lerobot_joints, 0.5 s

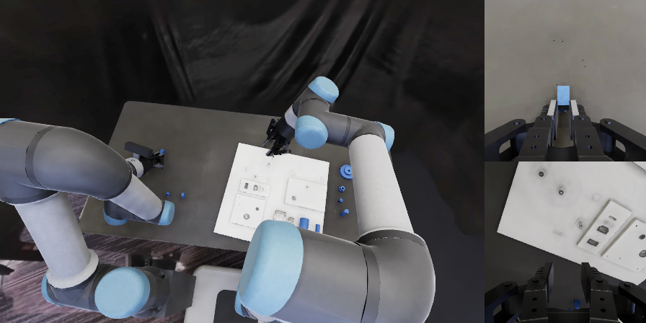R joints -190 -84 108 -101 -68 57, 477 -106 181, -14 40 -91, -94 -34 0, 28. L joints -184 -60 147 -222 -98 8, 478 321 33, 68 -18 -71, -26 -97 0, 11. Camera 40 -42 951, 44 3 -90, 10 -100 2
{"right_j1.pos": -190.2, "right_j2.pos": -84.4, "right_j3.pos": 108.2, "right_j4.pos": -100.7, "right_j5.pos": -68.5, "right_j6.pos": 57.4, "right_grip.pos": 33, "left_j1.pos": -183.5, "left_j2.pos": -59.9, "left_j3.pos": 147.3, "left_j4.pos": -221.8, "left_j5.pos": -98.0, "left_j6.pos": 8.2, "left_grip.pos": 13}

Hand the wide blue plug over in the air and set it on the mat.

{"right_j1.pos": -190.2, "right_j2.pos": -84.4, "right_j3.pos": 108.2, "right_j4.pos": -100.7, "right_j5.pos": -68.5, "right_j6.pos": 57.4, "right_grip.pos": 33, "left_j1.pos": -183.5, "left_j2.pos": -58.5, "left_j3.pos": 147.3, "left_j4.pos": -223.1, "left_j5.pos": -98.0, "left_j6.pos": 8.2, "left_grip.pos": 3}
